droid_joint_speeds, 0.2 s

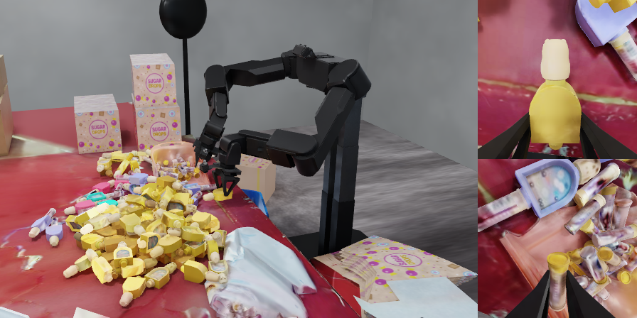R joints -79 16 110 -84 -62 -16 71, 502 -57 78, 35 -17 -92, 83 -40 39, 16. L joints 52 -30 -71 92 60 67 -77, 477 173 62, 18 3 -98, 17 -99 0, 48. Camera 995 1745 787, -32 -88 -34, -94 35 0

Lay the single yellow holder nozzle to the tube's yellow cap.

[0.00, 0.00, 0.01, -0.02, 0.00, -0.02, 0.01, 0.91, 0.01, 0.30, -0.01, -0.26, 0.17, 0.76, 0.25, 0.63]
